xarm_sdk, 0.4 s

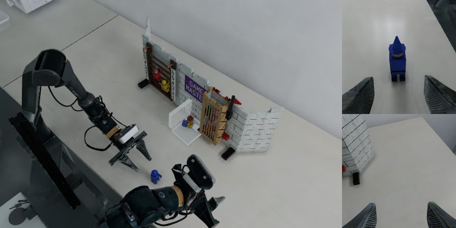R 184 -356 288, 78 -21 -59, -26 -96 -1, 55. L 183 -69 59, 5 -90 -43, -100 -5 -1, 55. Camera -108 -512 1010, 43 43 -79, 70 -71 -1
right.set_servo_cartesian([184.1, -355.8, 288.5, -179.4, -53.9, -15.8])
right.set_gripper_position(469)
left.set_servo_cartesian([183.0, -69.1, 58.7, -179.0, -64.8, -87.8])
left.set_gripper_position(466)

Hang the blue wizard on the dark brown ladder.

right.set_servo_cartesian([183.8, -356.2, 293.1, -179.4, -55.4, -15.4])
right.set_gripper_position(473)
left.set_servo_cartesian([180.4, -69.8, 57.6, -180.4, -64.9, -87.0])
left.set_gripper_position(474)
